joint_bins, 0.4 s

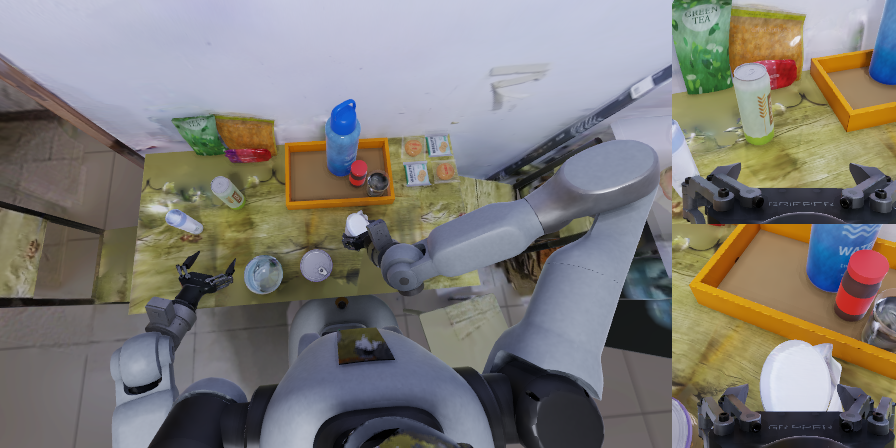R joints -153 -58 76 132 119 12 60, 361 -49 131, 53 22 -82, 38 -92 0, 85. L joints 129 -71 -75 -135 -27 30 32, 300 349 191, 78 -21 -59, -27 -96 -2, 102. Camera 160 34 957, 25 -3 -97, -8 -100 1

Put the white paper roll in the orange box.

130 125 124 127 130 133 126 122 128 128 128 128 128 128 128 255
